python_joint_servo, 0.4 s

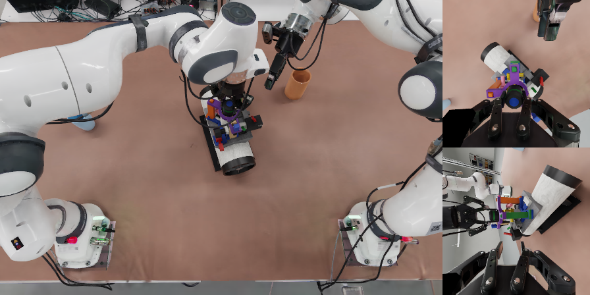R joints 12 32 12 -87 41 77 -42, 415 -146 287, -78 43 -46, 40 -23 -89, 44. L joints -56 16 -4 -95 1 109 -30, 327 -12 304, -1 3 -100, -49 -87 -2, 40. Camera -87 14 1038, 35 0 -94, -1 -100 0
right.servo_j([0.202, 0.550, 0.207, -1.519, 0.721, 1.342, -0.726])
right.gripper.move(0.044)
left.servo_j([-0.981, 0.272, -0.074, -1.659, 0.016, 1.909, -0.524])
left.gripper.move(0.040)

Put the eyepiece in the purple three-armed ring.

left.servo_j([-0.980, 0.275, -0.075, -1.659, 0.013, 1.908, -0.522])
left.gripper.move(0.054)
